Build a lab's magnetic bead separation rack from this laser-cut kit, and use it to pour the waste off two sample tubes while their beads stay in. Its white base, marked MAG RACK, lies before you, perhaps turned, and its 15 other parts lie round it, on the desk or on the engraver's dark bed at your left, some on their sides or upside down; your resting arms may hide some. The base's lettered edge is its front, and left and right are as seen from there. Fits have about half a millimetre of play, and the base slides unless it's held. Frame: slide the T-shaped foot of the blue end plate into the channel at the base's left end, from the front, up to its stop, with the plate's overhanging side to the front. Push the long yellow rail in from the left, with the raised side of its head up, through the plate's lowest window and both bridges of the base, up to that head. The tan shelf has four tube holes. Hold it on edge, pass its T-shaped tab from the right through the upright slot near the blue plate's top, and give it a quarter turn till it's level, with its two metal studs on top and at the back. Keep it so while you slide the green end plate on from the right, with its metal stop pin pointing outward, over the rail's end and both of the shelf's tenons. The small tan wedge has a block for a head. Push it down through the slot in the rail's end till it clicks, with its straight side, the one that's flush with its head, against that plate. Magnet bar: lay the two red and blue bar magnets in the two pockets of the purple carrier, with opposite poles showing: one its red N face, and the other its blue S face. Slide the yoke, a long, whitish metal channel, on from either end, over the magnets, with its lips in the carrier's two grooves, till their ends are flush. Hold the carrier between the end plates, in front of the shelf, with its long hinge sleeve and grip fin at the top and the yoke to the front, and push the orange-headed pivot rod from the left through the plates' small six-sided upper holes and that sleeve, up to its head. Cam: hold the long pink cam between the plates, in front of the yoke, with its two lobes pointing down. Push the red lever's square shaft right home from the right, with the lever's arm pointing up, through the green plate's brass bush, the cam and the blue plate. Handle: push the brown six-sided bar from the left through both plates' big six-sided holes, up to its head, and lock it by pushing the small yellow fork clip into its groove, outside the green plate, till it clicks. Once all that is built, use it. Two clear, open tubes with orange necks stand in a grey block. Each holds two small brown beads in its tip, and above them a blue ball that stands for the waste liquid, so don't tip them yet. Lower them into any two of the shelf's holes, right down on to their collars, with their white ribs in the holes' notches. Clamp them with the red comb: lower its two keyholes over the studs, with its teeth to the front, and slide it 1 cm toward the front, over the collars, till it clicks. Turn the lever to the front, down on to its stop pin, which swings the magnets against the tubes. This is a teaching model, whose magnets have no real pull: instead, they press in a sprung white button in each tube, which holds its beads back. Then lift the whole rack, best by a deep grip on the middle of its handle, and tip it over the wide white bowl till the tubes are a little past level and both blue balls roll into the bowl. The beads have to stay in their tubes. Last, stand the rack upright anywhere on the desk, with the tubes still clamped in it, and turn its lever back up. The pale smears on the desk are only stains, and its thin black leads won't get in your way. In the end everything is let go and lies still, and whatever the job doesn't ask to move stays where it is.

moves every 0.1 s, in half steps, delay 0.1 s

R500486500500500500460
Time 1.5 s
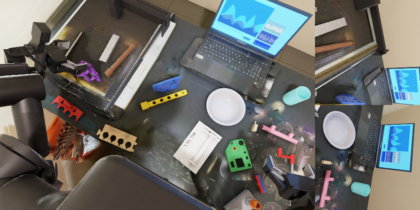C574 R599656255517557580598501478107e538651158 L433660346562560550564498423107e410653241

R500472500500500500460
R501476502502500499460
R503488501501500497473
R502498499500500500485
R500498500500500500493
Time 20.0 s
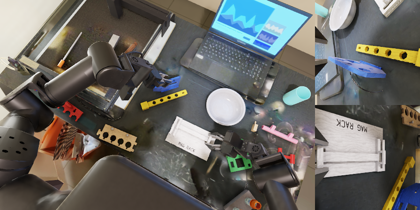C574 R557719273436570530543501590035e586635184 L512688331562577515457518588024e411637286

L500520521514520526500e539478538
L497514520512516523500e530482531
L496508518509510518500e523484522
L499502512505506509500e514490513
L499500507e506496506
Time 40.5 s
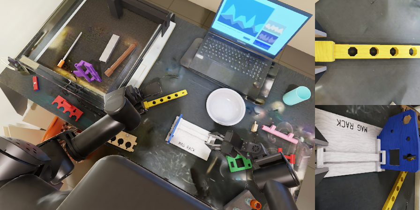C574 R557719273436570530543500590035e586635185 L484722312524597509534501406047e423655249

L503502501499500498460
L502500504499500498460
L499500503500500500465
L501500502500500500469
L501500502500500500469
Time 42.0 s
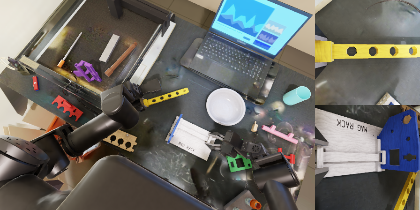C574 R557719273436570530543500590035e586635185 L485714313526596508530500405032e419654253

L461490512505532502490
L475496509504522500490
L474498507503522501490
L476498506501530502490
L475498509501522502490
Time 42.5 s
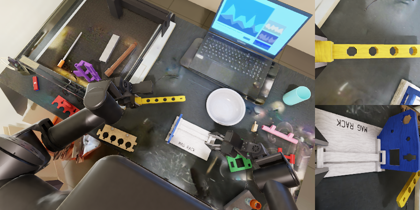C574 R557719273436570530543500590035e586635185 L477710315528596504502503400032e405649256

L477502508501520502490e476486506
L480504504500524500490
L478504505500522500490
L477504508499522503490
L480506506499522503490
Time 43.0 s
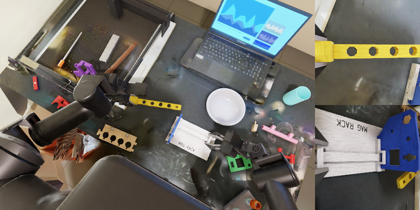C574 R557719273436570530543500590035e586635185 L473711316528596499483504402032e399645259

L483504507499522503490
L488502504499514503490
L491504505499514503490
L496508500498518501490
L495508503498516501490
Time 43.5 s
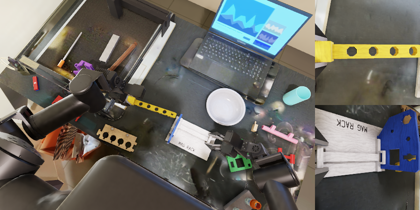C574 R557719273436570530543500590035e586635185 L470712317526596492464502407032e396642263

L495508503498514501490
L496506500499512503490
L498506501499506503490
L504506498
L505506497
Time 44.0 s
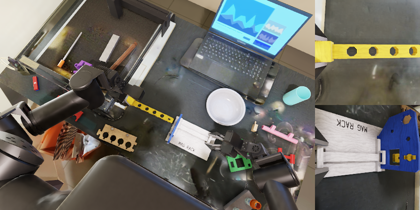C574 R557719273436570530543500590035e586635185 L469714317523597489456500410032e395640266

L507508496501502502490
L506508499
L506506499
L506506499503498501490
L504506500
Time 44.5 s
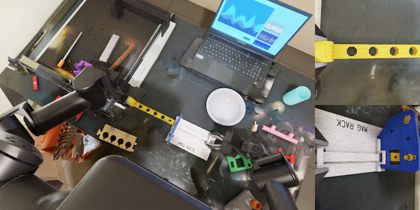C574 R557719273436570530543500590035e586635185 L470716316522597489455500411032e397641266

L505502497
hold
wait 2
L503508501499502498490
L505514502
L510510497
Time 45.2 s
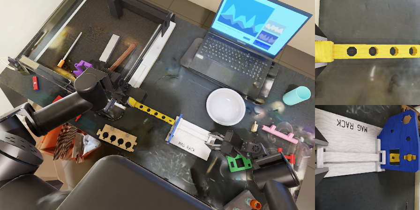C574 R557719273436570530543500590035e586635185 L471717316522597489455501411032e397642266

L517502493
L519500492
L519500490
L519500490
L519498490
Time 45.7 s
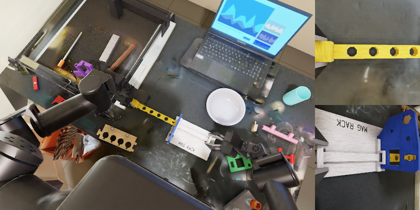C574 R557719273436570530543500590035e586635185 L474718315522597489455500411032e400643266

L519498490
L519498490
L519498492
L519500492
L519500490
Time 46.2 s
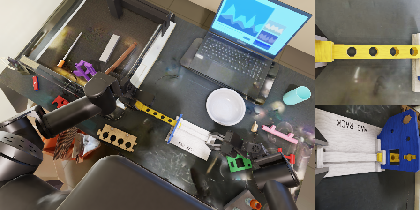C574 R557719273436570530543500590035e586635185 L479718312522597489455500411032e403645266

L519500490
L519498490
L518498491
L518498491
L519498490
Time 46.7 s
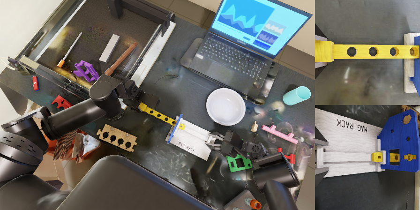C574 R557719273436570530543500590035e586635185 L483718310522597489455500411032e405646265

L520498491
L520500491
L519500490
L518500491
L518500491
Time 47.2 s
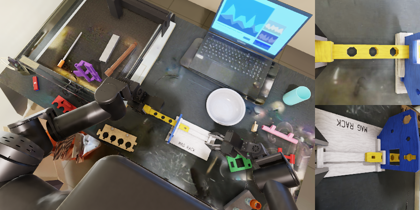C574 R557719273436570530543500590035e586635185 L487718308522597489455500411032e408648265

L518500491
L518500491
L518500491
L518500491
L518500491
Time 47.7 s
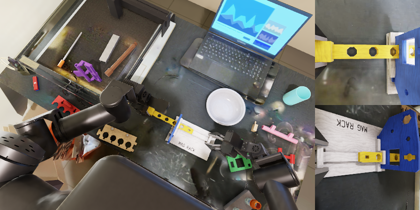C574 R557719273436570530543500590035e586635185 L492718306523597489455501411032e411649265

L518500491
L518500491
L518500491
L518500491
L518500491
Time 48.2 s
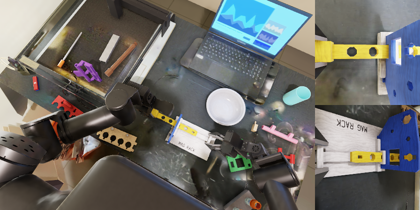C574 R557719273436570530543500590035e586635185 L496718304523597489455501411032e414650264

L518500491
L518500491
L518500491
L518500491
L518500491
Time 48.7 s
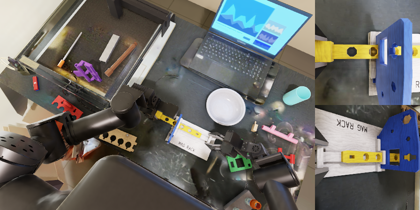C574 R557719273436570530543500590035e586635185 L500718302523597489455501411032e418651264

L519500492
L519500492
L518500491
L518500491
L518500491
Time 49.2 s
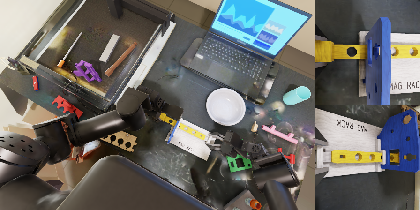C574 R557719273436570530543500590035e586635185 L505718299523597489455500411032e421652263

L518500491
L518500491
L518500491
L519500492
L516500492
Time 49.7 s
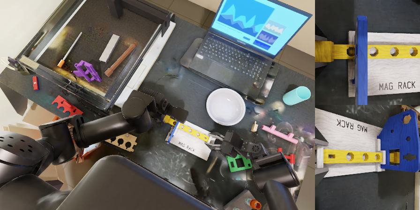C574 R557719273436570530543500590035e586635185 L509718297523597489455500411032e425653263

L516500492e508496511
L516500492e508496514
L512498496
L511500494
L512500493
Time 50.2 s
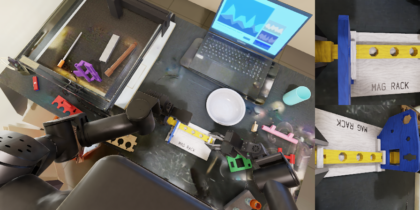C574 R557719273436570530543500590035e586635185 L513718295522597489455500411032e428653264

L511500494
L509500495
L509500495
L511500494e505496513
L511500494e503496514
